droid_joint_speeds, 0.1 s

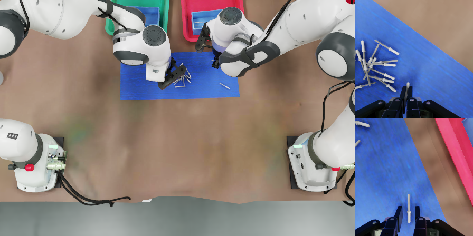R joints 26 25 15 -133 -15 156 -16, 376 -177 15, 0 0 -100, 94 -35 1, 24. L joints -9 39 -49 -122 50 140 52, 304 52 34, 1 -1 -100, -61 79 -2, 5. Camera -158 -23 1257, 23 1 -97, 0 -100 -1

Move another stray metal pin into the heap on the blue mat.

[0.00, 0.00, 0.00, 0.00, 0.00, 0.00, 0.00, 0.72, -0.07, 0.08, -0.01, 0.07, 0.08, -0.05, 0.22, 0.99]
